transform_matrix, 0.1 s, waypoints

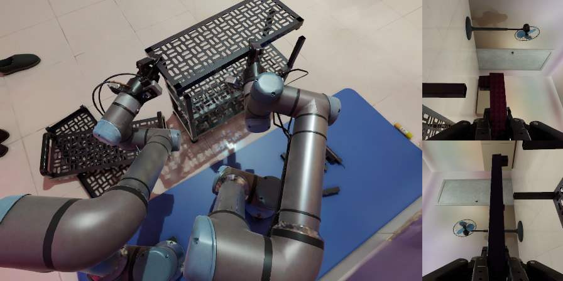R 444 -406 444, 86 -51 5, 7 1 -100, 22. L 551 -98 439, 57 -82 1, 0 1 100, 22. Camera -2 24 1003, 34 -20 -92, -51 -86 0
right matrix: -0.510 0.066 0.858 0.444 -0.859 0.006 -0.512 -0.406 -0.039 -0.998 0.054 0.444; gripper: 0.022
left matrix: 0.820 -0.003 0.572 0.551 0.572 0.012 -0.820 -0.098 -0.004 1.000 0.012 0.439; gripper: 0.022

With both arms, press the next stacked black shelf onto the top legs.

right matrix: -0.520 0.068 0.851 0.436 -0.853 0.005 -0.522 -0.418 -0.040 -0.998 0.055 0.440; gripper: 0.000
left matrix: 0.823 -0.002 0.568 0.553 0.568 0.012 -0.823 -0.110 -0.005 1.000 0.011 0.432; gripper: 0.000
